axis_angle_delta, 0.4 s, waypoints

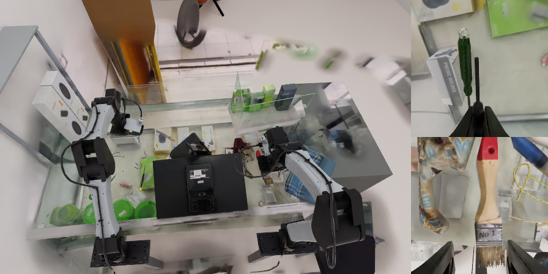R 281 -272 77, 25 4 -97, 13 -99 -1, 44. L 508 339 50, 15 -1 -99, -98 15 -15, 9. Camera -103 -3 937, 53 -3 -85, -6 -100 0

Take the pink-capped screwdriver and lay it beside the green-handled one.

right position: -0.5 -0.1 -0.1; rotation: -0.59 0.81 -0.08 0.9; gripper: 4.5
left position: -0.8 -0.1 -0.7; rotation: -0.32 0.94 -0.08 2.2; gripper: 0.0
